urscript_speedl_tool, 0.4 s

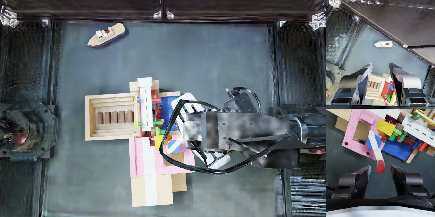R 65 460 -1, 1 100 0, -49 1 87, 39. L -358 304 199, 25 86 44, 82 -43 38, 32. Camera 699, 0 99 12, 100 0 0

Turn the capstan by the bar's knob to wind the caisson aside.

speedl(in_tool([0.001, 0.001, 0.027, 0.00, 0.00, 0.00]), a=5) # right
rq_move(88) # right
speedl(in_tool([0.000, 0.000, 0.000, 0.00, 0.00, 0.00]), a=5) # left
rq_move(120) # left
